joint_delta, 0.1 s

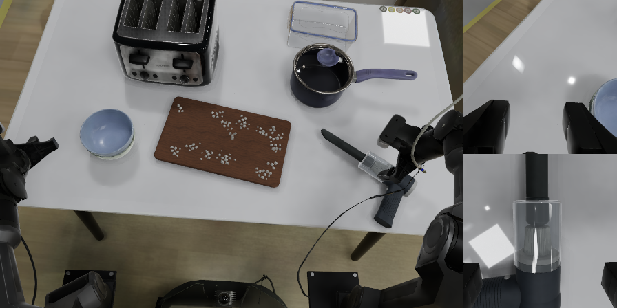R joints -21 97 -71 9 57 -76, 331 -384 106, 14 9 -99, 81 -58 7, 84. L joints 30 70 -44 -6 25 2, 280 439 202, 66 35 -66, 47 -88 0, 35. Camera -4 5 873, 40 0 -92, 4 -100 2

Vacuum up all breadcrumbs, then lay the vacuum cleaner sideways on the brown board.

R500521549499432491496 L500500500500500500501
